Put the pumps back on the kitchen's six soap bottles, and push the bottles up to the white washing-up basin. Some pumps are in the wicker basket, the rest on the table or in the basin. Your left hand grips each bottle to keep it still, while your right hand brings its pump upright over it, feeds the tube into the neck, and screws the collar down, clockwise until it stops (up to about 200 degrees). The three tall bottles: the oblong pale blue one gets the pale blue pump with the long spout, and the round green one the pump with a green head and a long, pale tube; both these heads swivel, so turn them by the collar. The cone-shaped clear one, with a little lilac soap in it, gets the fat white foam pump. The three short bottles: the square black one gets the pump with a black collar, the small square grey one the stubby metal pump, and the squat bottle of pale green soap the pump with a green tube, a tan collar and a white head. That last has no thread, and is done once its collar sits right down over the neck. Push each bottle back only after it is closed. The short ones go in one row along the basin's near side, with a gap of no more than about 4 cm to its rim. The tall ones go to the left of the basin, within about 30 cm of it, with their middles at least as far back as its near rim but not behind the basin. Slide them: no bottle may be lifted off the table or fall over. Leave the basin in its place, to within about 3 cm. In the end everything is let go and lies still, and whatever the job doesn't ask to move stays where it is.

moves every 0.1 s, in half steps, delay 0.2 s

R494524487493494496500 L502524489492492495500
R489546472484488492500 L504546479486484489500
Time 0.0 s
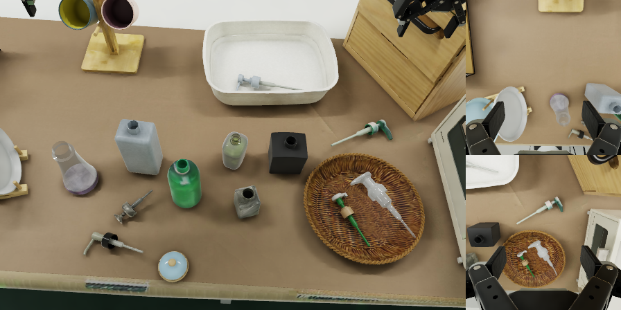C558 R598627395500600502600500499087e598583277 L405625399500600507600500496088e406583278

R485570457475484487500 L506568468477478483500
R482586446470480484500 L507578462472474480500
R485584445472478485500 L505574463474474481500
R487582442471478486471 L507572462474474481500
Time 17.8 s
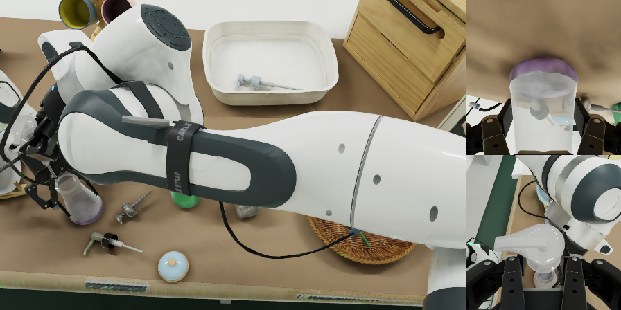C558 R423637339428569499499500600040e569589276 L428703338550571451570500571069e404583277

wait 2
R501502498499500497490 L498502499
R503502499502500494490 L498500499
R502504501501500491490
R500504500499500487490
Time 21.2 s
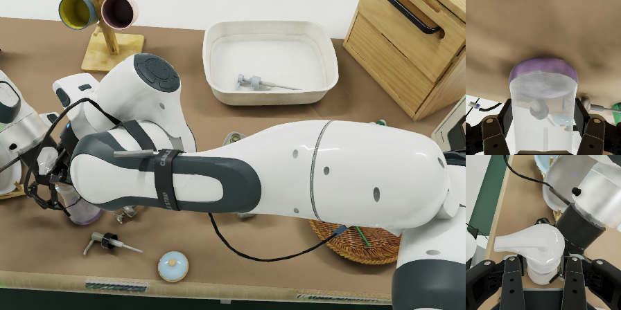C558 R422664340434575498497500600040e565594282 L428703338550571451570500571069e404583277

R507498500
R506498502
R506496502
R506496499
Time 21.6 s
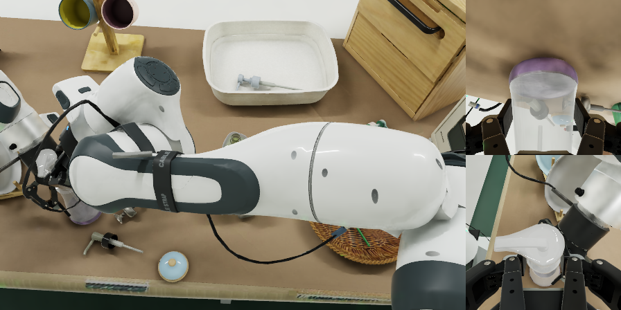C558 R422664340434575498497500600040e565594282 L428703338550571451570500571069e404583277

R506498499
R504498498
hold
hold
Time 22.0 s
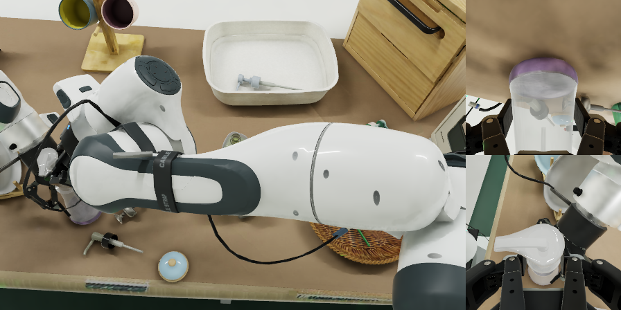C558 R423664340434575499498499600040e565594281 L428703338550571451570500571069e404583277

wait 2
R500504500
R498508499
R498514499
R497520501499500497490
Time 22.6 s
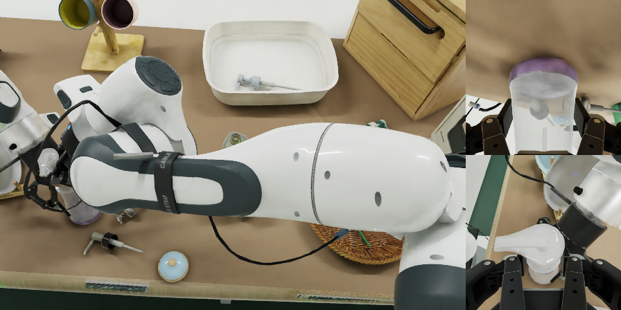C558 R423664340434575499498499600040e565594281 L428703338550571451570500571069e404583277

R496516502
R493518503
R493520503
R493524503
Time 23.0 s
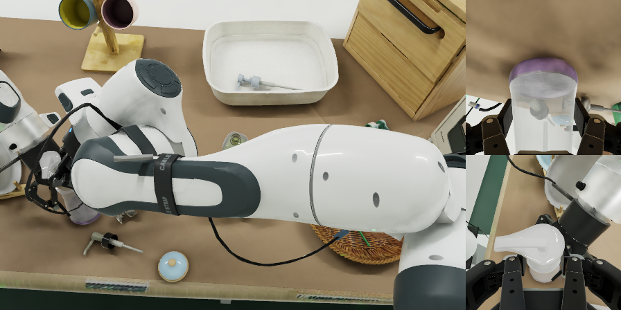C558 R424665339435576499497500600040e565594281 L428703338550571451570500571069e404583277

R493528503
R493532503
R493530503
R492524502
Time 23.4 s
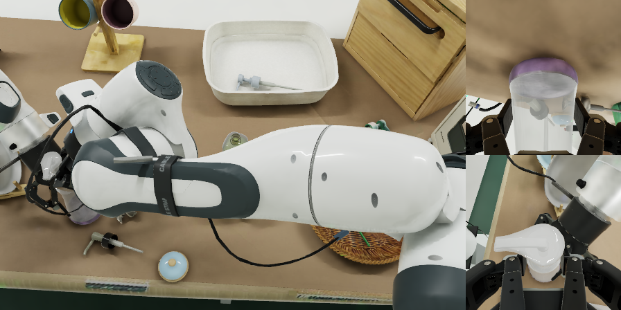C558 R424667339435576499498500600040e565594281 L428703338550571451570500571069e404583277

R492518502
R492516502
R492514502
R492514502
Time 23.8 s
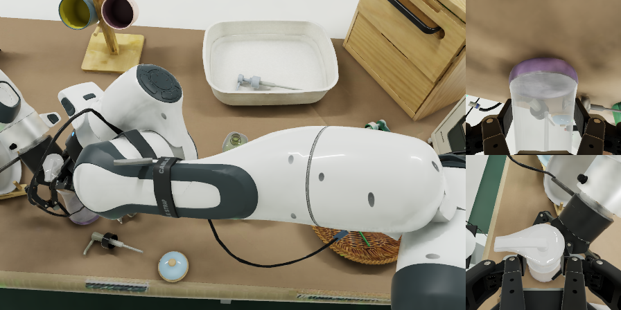C558 R424668339435576499498500600040e564594282 L428703338550571451570500571069e404583277

R492512502
R492508502
R492502502
R493496503
R493492503
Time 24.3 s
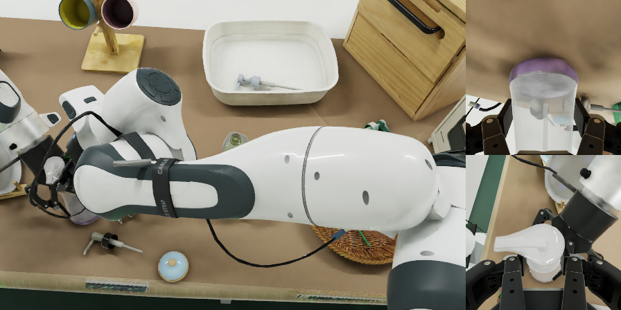C558 R424671339435576498498500600040e564595282 L428703338550571451570500571069e404583277

R495492504
R495492504
R498494503
R498496503
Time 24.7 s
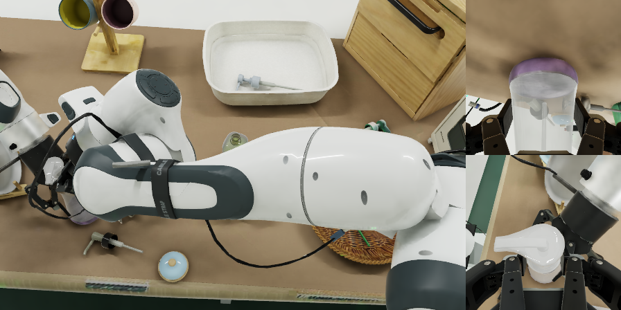C558 R423670339435576499497499600040e564595282 L428703338550571451570500571069e404583277

hold
hold
hold
hold
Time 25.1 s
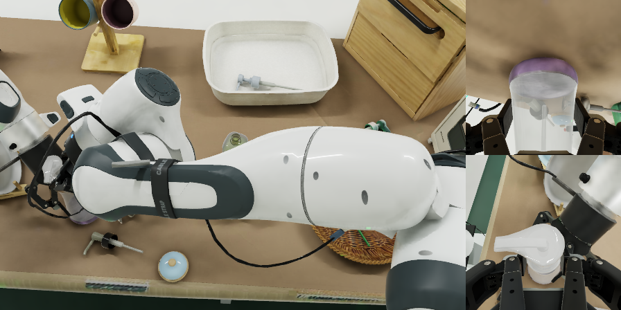C558 R423670340435576499497499600040e564595282 L427703338550571451570499571069e404583276

hold
hold
hold
hold
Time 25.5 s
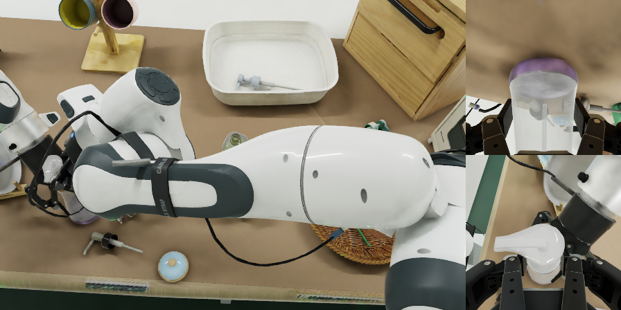C558 R423670340435576499497499600040e563595283 L427703338550572451570499571069e404583276

hold
R500502500
R501508503
R501512503
R501520503
R499526502
R499522502
R500522500
R500522500
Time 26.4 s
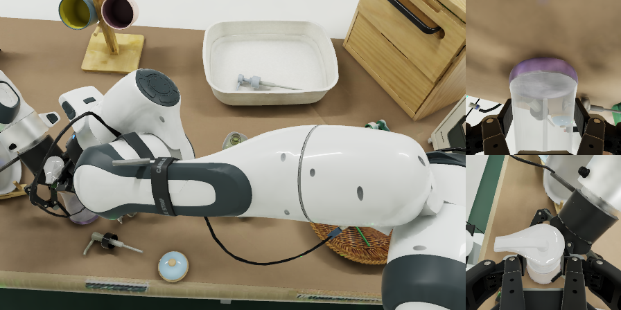C558 R423673340435576498498501600040e563596284 L427703338550572451570500571069e404583276

R500522500
R500516500
R500518500
R500518500
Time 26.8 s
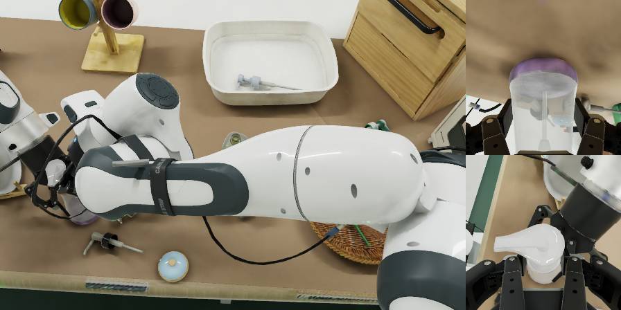C558 R423675340436576497498502600040e562597285 L427703338550572451570500571069e404583276

R500514500
R503514499
R503514499
R503514499
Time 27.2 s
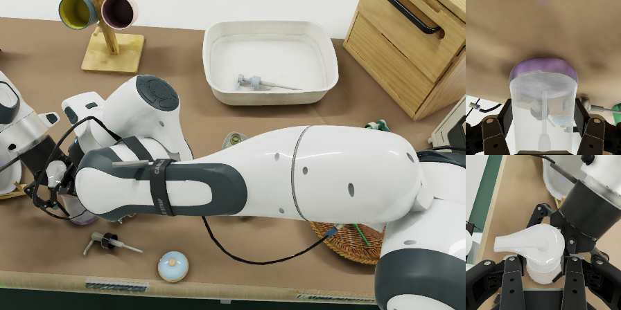C558 R422676340435576497498502600040e562597285 L427704338550572451570500571069e404583276

R503514499
R503514499
R503514499
R504514498
R506514499
R506514499
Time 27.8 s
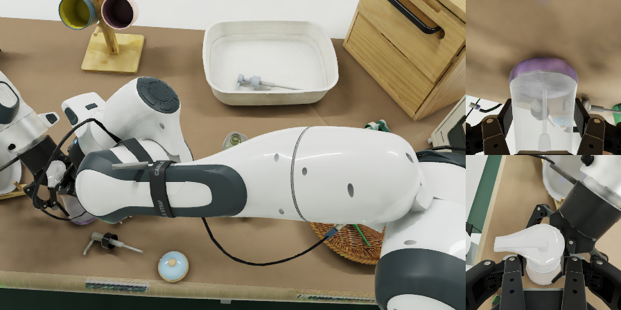C558 R422676340435576498498501600040e562597285 L427703338550572451570500571069e404583276

R506516499503504499490
R506520499503508499490 L504500500
R506520499503520499490 L504500500
R507522500501532498490 L504500500
R508522498501540498490 L506500499
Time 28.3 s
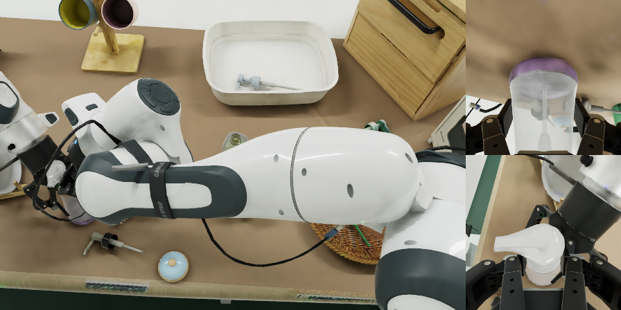C558 R422676340434575500500500600040e562597284 L427703338550572452570500571069e404583276

R511522498502544497490 L506502499
R513522499500546496490 L507502500
R514522497500546496490 L507502500
R514522497499546497490 L507502500
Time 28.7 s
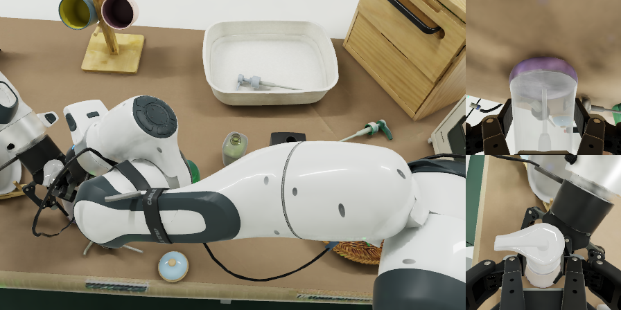C558 R421676341435575513520500598040e560596279 L426703338550572452570500571069e404583276

R515522495499546497490 L507502500
R515522495498546496490 L507502500
R515522495498546496490 L507502500
R515522495497546498490 L507502500
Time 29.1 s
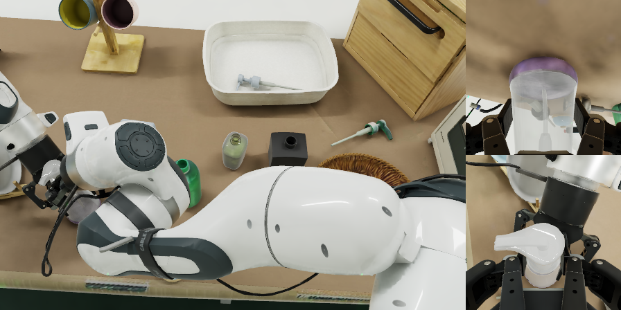C558 R421676342440575528541499591040e556595271 L426703338550572452570500571069e404583276

R515522495497546498490 L507502500
R515522495497546498490 L507502500
R514522497497546498490 L507500500
R514522497498548496490 L507500500
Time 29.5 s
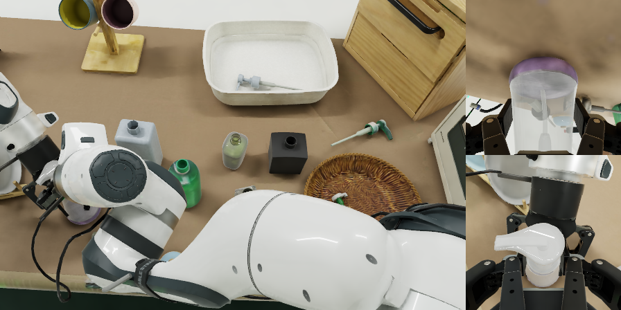C558 R422676342446574540559499581040e552595263 L426703338550572452570500571069e404583276

R513520499496548495490 L507500500
R511520498497550493490 L506500502
R510518499497550493490 L506500502
R508516498499550494490 L503500502
